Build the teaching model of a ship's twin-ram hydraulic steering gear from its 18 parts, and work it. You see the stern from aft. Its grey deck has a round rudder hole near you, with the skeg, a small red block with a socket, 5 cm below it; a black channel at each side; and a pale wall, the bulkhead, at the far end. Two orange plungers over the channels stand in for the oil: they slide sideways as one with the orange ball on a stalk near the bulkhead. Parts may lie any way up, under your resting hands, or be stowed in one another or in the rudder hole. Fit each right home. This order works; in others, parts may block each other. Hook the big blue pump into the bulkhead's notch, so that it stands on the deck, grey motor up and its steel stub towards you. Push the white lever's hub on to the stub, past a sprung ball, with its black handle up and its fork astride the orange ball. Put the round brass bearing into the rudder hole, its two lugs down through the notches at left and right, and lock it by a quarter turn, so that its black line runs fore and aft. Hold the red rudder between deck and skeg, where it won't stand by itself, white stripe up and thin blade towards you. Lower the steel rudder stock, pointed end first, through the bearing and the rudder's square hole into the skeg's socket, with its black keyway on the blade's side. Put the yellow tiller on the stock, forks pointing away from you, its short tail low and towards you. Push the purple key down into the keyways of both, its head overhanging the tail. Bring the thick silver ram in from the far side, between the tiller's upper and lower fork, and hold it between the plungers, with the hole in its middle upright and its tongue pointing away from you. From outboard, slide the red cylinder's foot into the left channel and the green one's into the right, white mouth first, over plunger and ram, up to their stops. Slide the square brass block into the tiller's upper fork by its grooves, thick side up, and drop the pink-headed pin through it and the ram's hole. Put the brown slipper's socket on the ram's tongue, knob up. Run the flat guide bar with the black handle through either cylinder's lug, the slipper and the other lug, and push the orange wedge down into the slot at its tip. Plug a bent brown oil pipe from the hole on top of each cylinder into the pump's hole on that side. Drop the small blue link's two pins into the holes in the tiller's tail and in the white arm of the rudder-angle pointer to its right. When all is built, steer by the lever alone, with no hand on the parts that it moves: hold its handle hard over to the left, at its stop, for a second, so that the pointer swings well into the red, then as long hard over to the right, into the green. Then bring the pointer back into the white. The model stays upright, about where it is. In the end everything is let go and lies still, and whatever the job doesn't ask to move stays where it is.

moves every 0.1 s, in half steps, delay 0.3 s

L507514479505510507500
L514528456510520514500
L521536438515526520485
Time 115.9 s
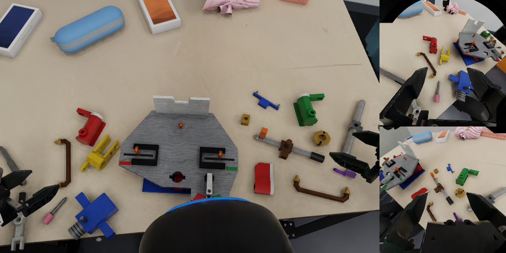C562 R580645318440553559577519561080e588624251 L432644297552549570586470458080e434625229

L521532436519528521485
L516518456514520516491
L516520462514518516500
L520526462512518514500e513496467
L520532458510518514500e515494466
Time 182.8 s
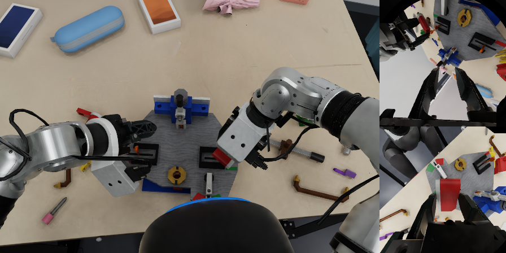C562 R518638310459589480426480565041e564584286 L484620312553569549421562498032e432599257

R415458514486538530490e487504508
R417462512486538530490e489506508
R424464509486536530490
R445472506491524521490
R455476504491522519490
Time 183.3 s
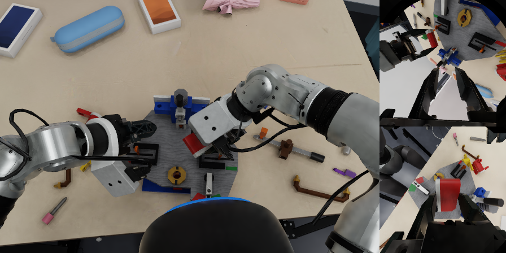C562 R504633313441579485449477583041e561584288 L484620312553569549421562498032e432599257

R457478504491520519490
R457478504491520519490
R465480503494514515490
R471480502494514513490 L502504502
R474480500494512513490 L503506505
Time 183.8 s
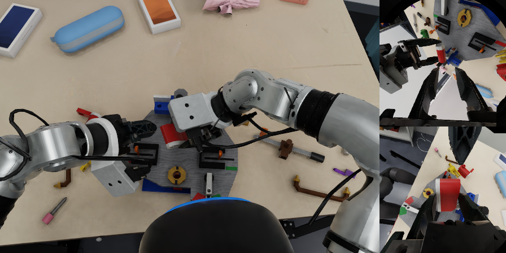C562 R495630314431572491466478591041e560584289 L484620312553569549421562498032e432599257

R474480500494512513490 L505508507
R474480500496512514490 L505510507
R476480501496512514490 L503512507
R478482499496510514490 L501510506
R484484498497506510490 L501508504
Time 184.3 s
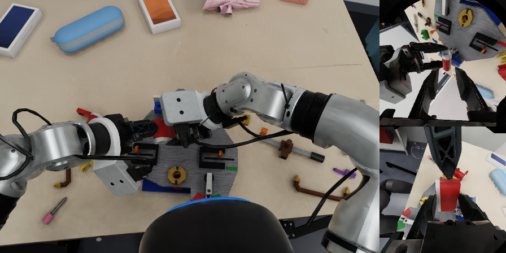C562 R490629315425566497479480596041e558584289 L485621313554569549422562499032e433599258

R488484496499502508490 L500508502
R490486499499500506490 L500506502
R490484499501498506490 L498506502
R492484499501498506490 L498506502
R492486499501498506490 L498504500
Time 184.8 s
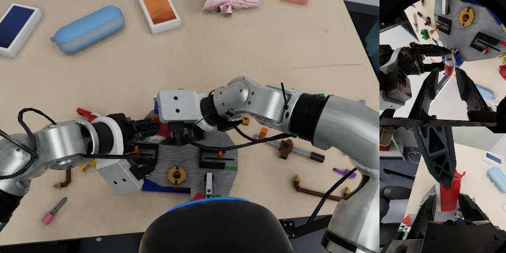C562 R489628315423564499484482597041e558585290 L486621313553569549422562499032e433600259

R494488499 L500504500
R496492501
R498496500
hold
hold
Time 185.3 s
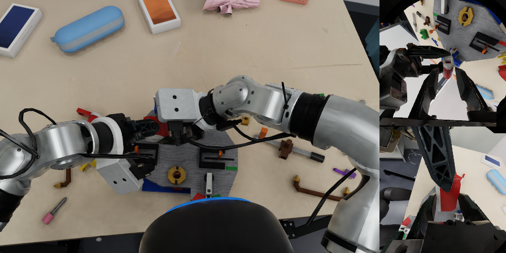C562 R488627315422562499484481597041e558585290 L486622313553569549421562498032e433600259

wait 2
L509510507500500500505
L514518514500500498505
L516522518
L504512515
L504510513
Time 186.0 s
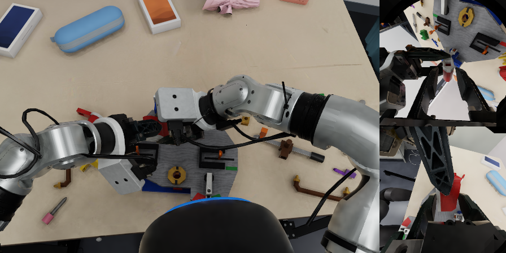C562 R487626315421562499484481597041e558585290 L488623314554569548422562499036e433601260

L505508511
L506510511
L506510511
L506510511
L506510511
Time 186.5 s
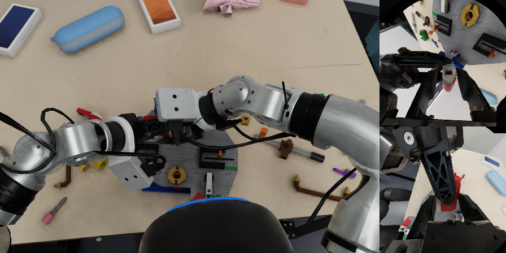C562 R487626315421562499484481597041e558585290 L489626316554569549422562499036e435603263

L503506508
L501502506500498500464
L499500504500498500464
L499498504500500500477
L500496502500500500482
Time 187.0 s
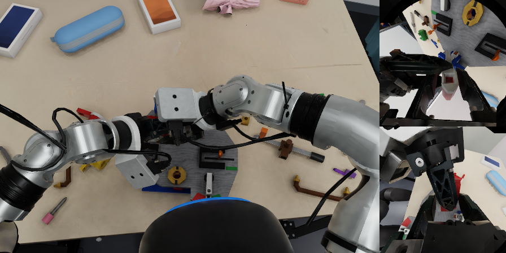C562 R487626315421562499484481597041e558585290 L491628318554569549422562498024e435605264

L500496502500500500482
L500496502500498500482
hold
hold
hold
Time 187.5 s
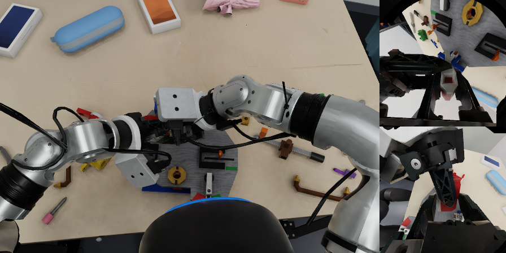C562 R488626315421562499485481597041e558585290 L491629318554569548422562498019e436605264

hold
R500500500500500500519
R500500500500500500519
R500500500500500500517
L501502496
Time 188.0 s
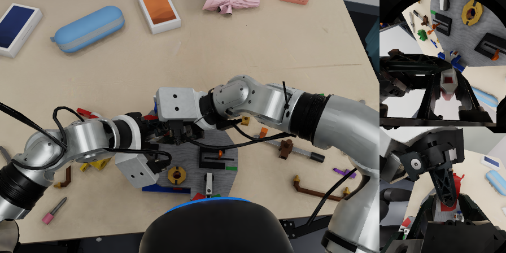C562 R488626315421561499484481597041e559585290 L491629318553569548421562498019e436605264

R518486501
R536472501
R549464499507500505500
R549466495512500512500
R546472486521500521500
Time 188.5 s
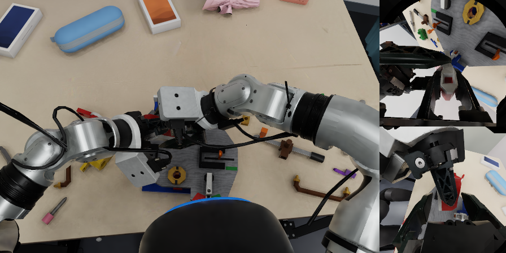C562 R490624315420561499485481597058e561585288 L491628318553569549422562497019e436605264

R541478482526500528500
R540490477530500531489 L503500496489500490490
R536498475530498531489 L507502491478502483490
R534508473530498531472 L512500488468502473490
R533512470530496531478 L514500484464504471490
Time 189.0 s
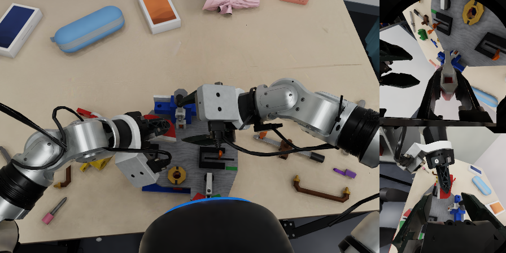C562 R500617314413548509491467594056e572585281 L491628318554569548422562497019e436605265

R529518470532496533484 L517496482464502471490
R525518469532498533495 L517494482466502471490
R520522471532498533500 L519494481466502471490
R520524475532498533500 L519494482466502471490
R514528476530498533500 L519496481466502471490
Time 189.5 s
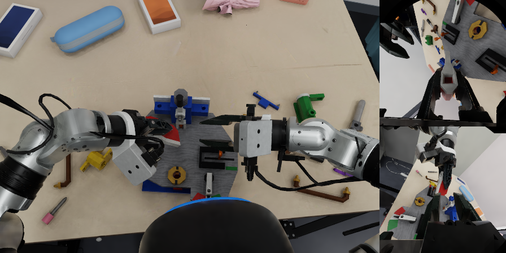C562 R507619310404523518502445583025e581592274 L492629316566567533434573483019e437606266

R507528477528498532500 L517496480466502471490
R504514484521498523500 L512496486477502478490
R500512488519498521500e497542508 L512496488479504481490
R499510494518502519500e495542505 L510496487480504483490
R495514493517502521500 L512496488479502481490
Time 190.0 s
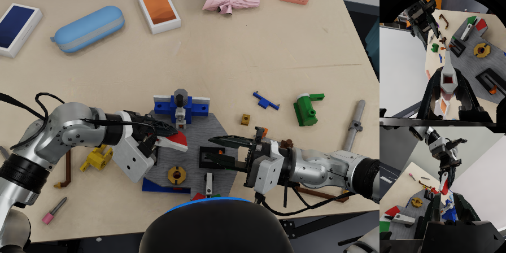C562 R510625306402496520517430569024e581601276 L495628313579559519450579465019e438608267

R496504497516500514500 L508496489484502486490
R501506496507500507500 L512496488479502481490
R502502498 L514496486473502476490
R503504496 L514494484466502471490
R503504496 L512492486466502471490
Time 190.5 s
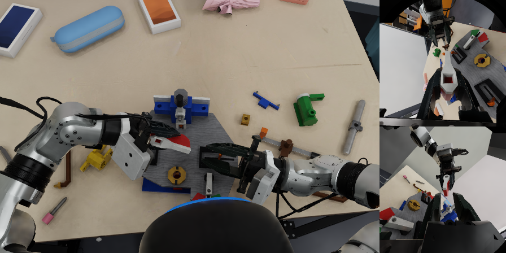C562 R509627305404481518526424559024e580609278 L497627311586550511459579454019e439610268

R503504496 L509492491477502478490
R502502498 L505494495490502488490
L503496496
L503498494
L503498496
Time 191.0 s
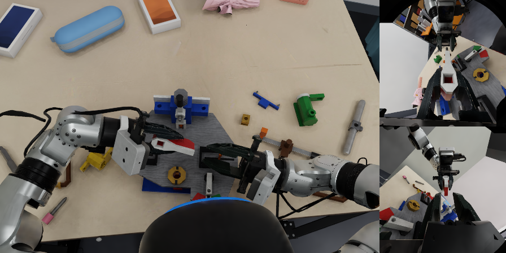C562 R509627305404480518527424560024e580610278 L498627309593537503472574440019e440613268

L505498497
L503500496
hold
hold
hold
